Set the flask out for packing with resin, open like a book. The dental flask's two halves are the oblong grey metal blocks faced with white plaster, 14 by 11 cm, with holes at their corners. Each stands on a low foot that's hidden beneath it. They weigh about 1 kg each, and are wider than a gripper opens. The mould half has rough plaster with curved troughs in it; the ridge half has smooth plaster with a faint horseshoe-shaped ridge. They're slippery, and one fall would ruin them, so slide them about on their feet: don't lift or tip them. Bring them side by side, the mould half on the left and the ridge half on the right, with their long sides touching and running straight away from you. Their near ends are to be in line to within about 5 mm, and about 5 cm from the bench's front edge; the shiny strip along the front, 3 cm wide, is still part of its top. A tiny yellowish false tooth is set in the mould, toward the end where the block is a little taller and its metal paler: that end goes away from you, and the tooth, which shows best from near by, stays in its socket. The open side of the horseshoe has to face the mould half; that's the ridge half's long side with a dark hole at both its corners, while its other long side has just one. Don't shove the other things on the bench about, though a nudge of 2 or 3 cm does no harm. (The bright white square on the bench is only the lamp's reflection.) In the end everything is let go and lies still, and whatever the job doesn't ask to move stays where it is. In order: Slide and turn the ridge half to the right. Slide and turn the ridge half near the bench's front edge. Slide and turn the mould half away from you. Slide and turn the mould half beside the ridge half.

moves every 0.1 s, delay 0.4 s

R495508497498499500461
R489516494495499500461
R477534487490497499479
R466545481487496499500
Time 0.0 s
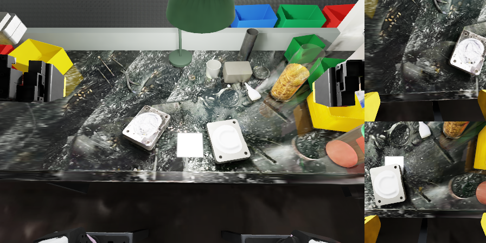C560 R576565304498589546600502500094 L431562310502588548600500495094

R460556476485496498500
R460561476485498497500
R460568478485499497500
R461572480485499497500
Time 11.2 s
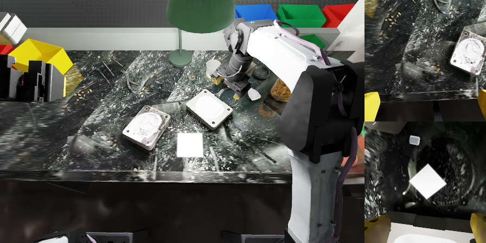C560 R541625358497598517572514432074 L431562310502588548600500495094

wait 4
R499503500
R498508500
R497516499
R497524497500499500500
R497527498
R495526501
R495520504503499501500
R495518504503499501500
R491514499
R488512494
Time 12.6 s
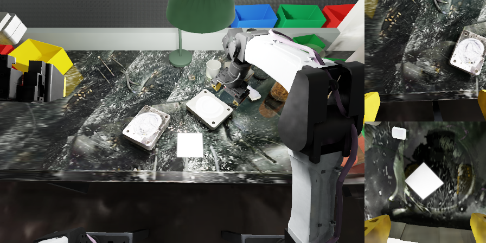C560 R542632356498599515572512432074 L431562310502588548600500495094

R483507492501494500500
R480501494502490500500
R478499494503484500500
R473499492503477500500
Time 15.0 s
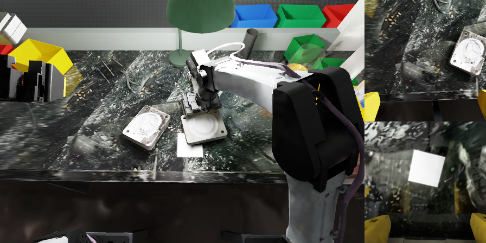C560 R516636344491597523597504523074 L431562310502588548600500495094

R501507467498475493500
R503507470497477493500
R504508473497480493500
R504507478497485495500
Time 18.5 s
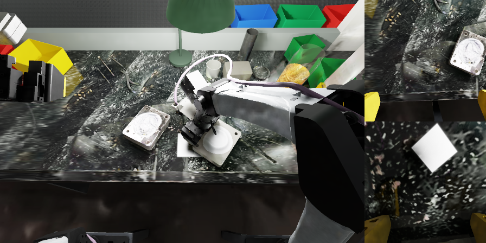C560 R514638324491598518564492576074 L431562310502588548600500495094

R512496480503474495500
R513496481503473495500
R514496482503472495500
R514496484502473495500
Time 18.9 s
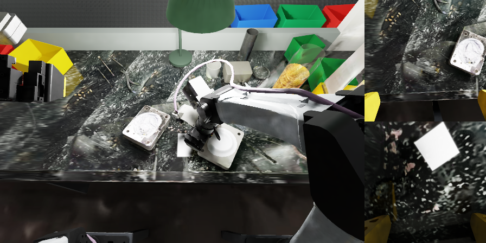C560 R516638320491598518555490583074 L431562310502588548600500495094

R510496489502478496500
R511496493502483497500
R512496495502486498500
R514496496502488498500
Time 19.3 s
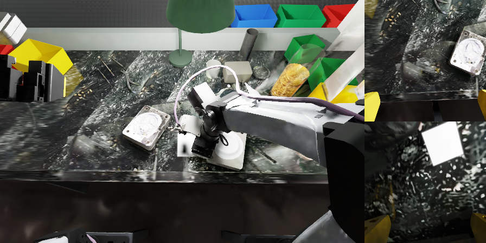C560 R519638314491598516535488593074 L431562310502588548600500495094

R512496498503491499500
R512496499503493499500
R513496499503494499500
R514496500503495499500
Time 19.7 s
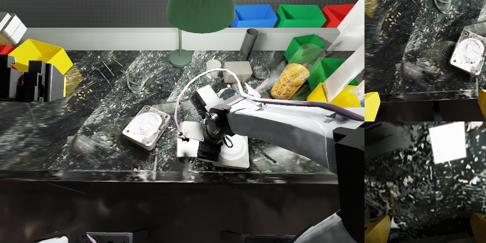C560 R521638311491599514518488598075 L431562310502588548600500495094

R512496501503496499500
R510496501503497499500
R507497501503498499500
R506496501503498499500
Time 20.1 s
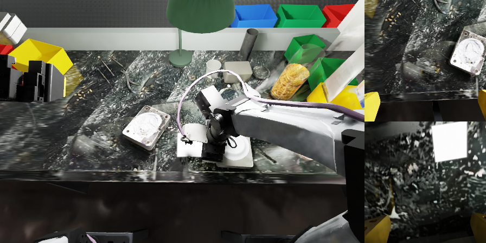C560 R523638310491599513513488598075 L431562310502588548600500495094

R507496501503498499500
R506496501503498499500
R506497502502498499500
R504497503
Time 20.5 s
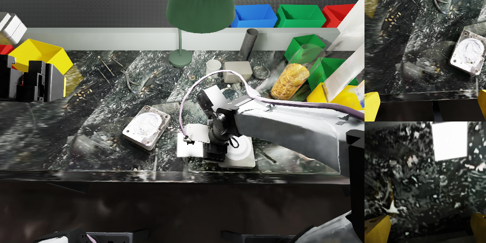C560 R524638310491599513513488599075 L431562310502588548600500495094

R502498503
R500498502
R500498502
R499499502
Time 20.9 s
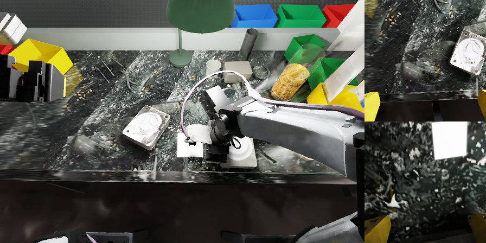C560 R526638310491599514511487599075 L431562310502588548600500495094

R499499502
hold
R499499501
hold
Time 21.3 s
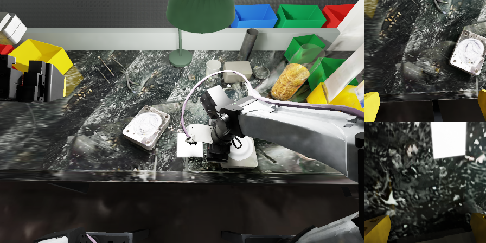C560 R526638310492599514510487599075 L431562310502588548600500495094

hold
R499499501
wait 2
R495497502 L507506505499502500462
R490495502 L514513511498503500462
R488483502 L530529524495506501479
R487473502 L540543535493508501500
R485464501 L548554545492509501500
R485459499500501504500 L549557549493508502500
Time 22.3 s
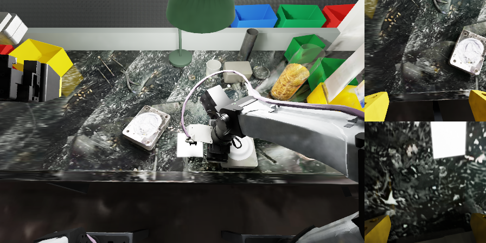C560 R526638310492599514510487599075 L432562310503588548600500495077

R495462496499507505500 L550559551495508502500
R505468492497512506500 L551561551496508503500
R523462489496525510500 L551565551496509503500
R536452490496536513500 L552568551495509503500
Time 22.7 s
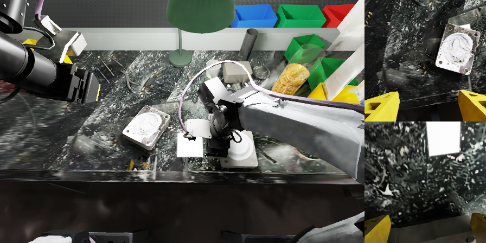C560 R525630312495599516510484598075 L447576318508593536598499480056

R544441490499545517500 L552568550496509503500
R544438489500548518500 L552563551498509502500
R543442488501549519500 L541546542500507502500
R543447488501549520500 L530533532501505501500
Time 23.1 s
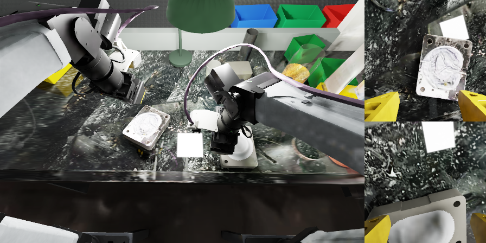C560 R531619311495598517524484596075 L465598332509596525595500467056

R544452488503549520500 L514514519502503501500
R544453489505548519500 L505503511
R541456492508546517500 L501500506
R539459495510545516500 L501500504
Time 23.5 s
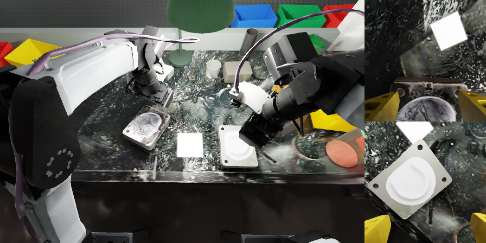C560 R551599308494596526568485572075 L481620344508598517591500458056

R528469498509535513500 L501501503
R519476501508527511500 L501501503
R506485505505515509500 L501502503
R498490507504508507500 L501503501
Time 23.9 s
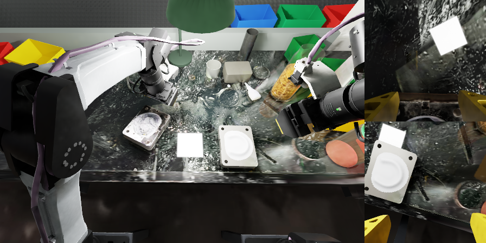C560 R569585304499593536596490527075 L483622347509598518590500457056

R495492509504504506500 L501503500
R494494509504502505500 L500502499
R494494510504501505500
R494494510505501505500
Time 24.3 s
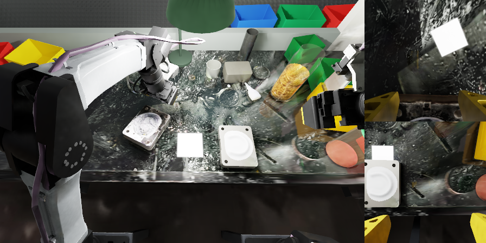C560 R577580301504591540600495501075 L483621348508598519590501456056

R494494510504500504500
R495496509503500503500
R497497508503499502500
R499500505
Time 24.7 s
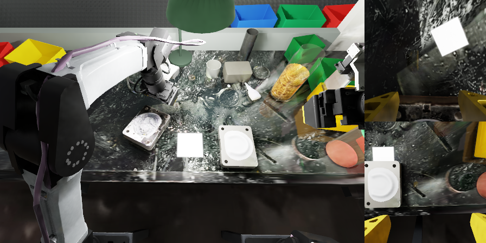C560 R577579301504591540600497498075 L483622348508598519590501456056

R500501502
hold
R500502499
R500502499
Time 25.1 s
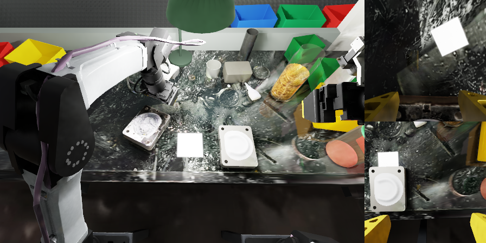C560 R576577303502590543600500497075 L483622348508598519590501456056

R500503499
R500502499
R501502499
R501502499
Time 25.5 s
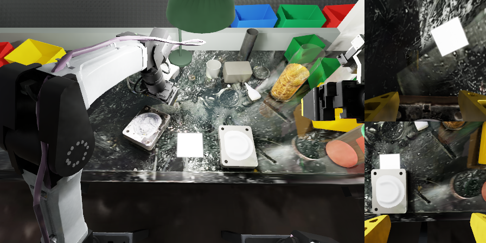C560 R576577304501590544600501497075 L483622348508598519590501456056

R500502499
R500502499
R500502499 L500507500
R501502499 L500515500
L500525499
L500534498
L500534500
L501529502
L499519498
L496511493
L495506487501501500500
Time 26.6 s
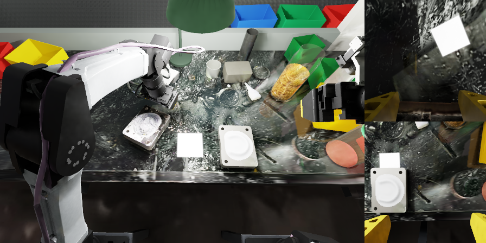C560 R576578303500590544600501498075 L483628347508598518590501456056

L495498487502502500500
L496493481501507501500
L496494474500512503500
L494497469498513504500
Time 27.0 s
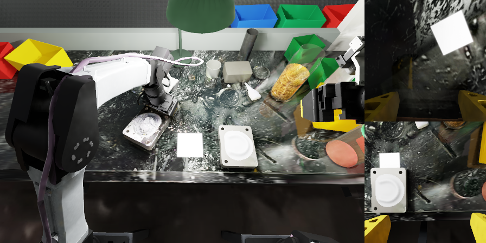C560 R576578303500590544600501498075 L483635346507598517590501456056

L490499467497512504500
L485501465496508504500
L480502464496504504500
L481503461495508505500
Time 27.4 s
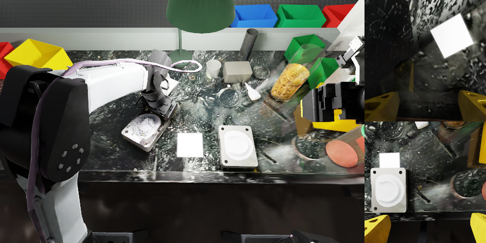C560 R576578303500590544600501498075 L483635344510597523587503451056

L483505459495512506500
L485507459495516508500
L486508458495519509500
L484508458495521510500
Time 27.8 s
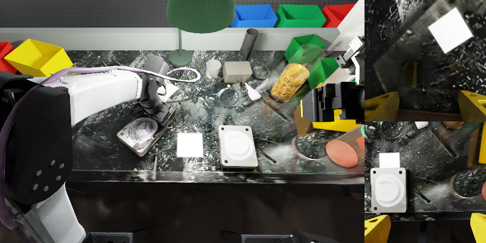C560 R576578303501590544600500498075 L481633338511596525583505444056

L483508458495522510500
L481508458496523510500
L480508459496523511500
L478508460495524510500
